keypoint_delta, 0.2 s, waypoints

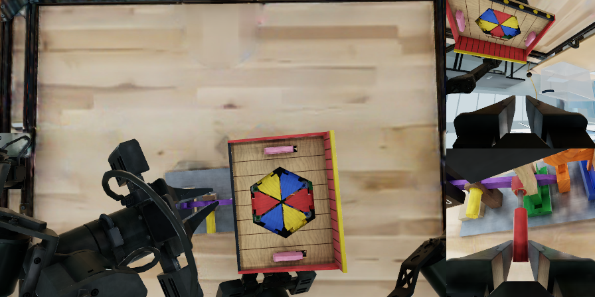R 28 812 -162, -35 69 64, 91 40 7, 17. L -37 506 -36, 76 56 32, -41 4 91, 13. Camera 870, -3 100 5, 100 3 0

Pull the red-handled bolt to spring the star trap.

R501499495514509498483495495 L500500500502500496498500504
